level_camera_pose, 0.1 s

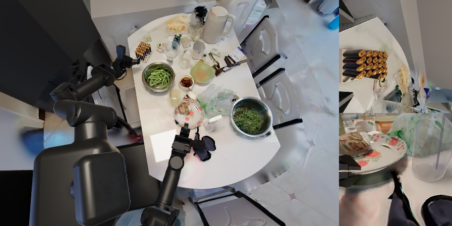R 107 1037 251, 21 63 75, -17 77 -61, 3. L -247 968 732, 36 41 84, 92 0 -40, 107. Camera 1068, 0 95 31, 100 0 0
R527759313521563575483577439003 L438742433536541584592500460107

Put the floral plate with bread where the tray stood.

R526754311521563575483578440000
